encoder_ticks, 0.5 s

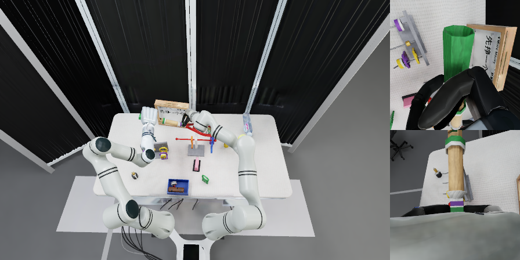R joints 98 -79 49 -55 73 57 -102, 523 61 284, -23 74 -63, 95 4 -30, 19, tips -14 99 104, -32 119 133, -29 87 77, -41 86 60, -60 81 54. L joints -77 -56 -19 -117 -6 82 73, 527 228 323, 37 -7 -92, 92 -12 38, 31, tips 17 94 113, 42 119 139, 36 84 80, 49 85 63, 64 81 53. Camera -173 -37 1255, 56 2 -83, 3 -100 -1
3168,1153,2609,1417,2876,2694,890,19,-14,99,104,-32,119,133,-29,87,77,-41,86,60,-60,81,54,1168,1413,1828,715,1976,2982,2877,31,17,94,113,42,119,139,36,84,80,49,85,63,64,81,53

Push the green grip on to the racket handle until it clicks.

3168,1153,2609,1417,2876,2694,890,0,-15,99,105,-32,119,133,-29,87,77,-41,86,60,-60,81,54,1143,1399,1817,729,1950,2998,2886,0,17,94,113,42,118,138,36,84,80,49,85,63,64,81,53
